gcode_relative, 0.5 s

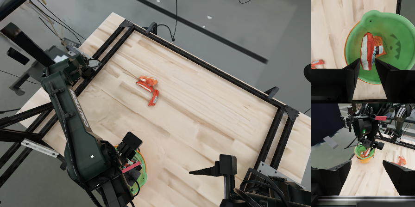R -154 -148 327, -36 71 -60, 89 45 -1, 79. L -209 44 150, -1 -10 -100, -100 6 0, 32. Camera -119 -28 703, 24 16 -96, 54 -84 0

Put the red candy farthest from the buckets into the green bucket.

T1 G91 G1 X0.0 Y0.0 Z0.0 A0.0 B0.0 C0.0 S79.8
T2 G91 G1 X0.1 Y0.1 Z-9.8 A2.1 B-0.6 C0.3 S0.0
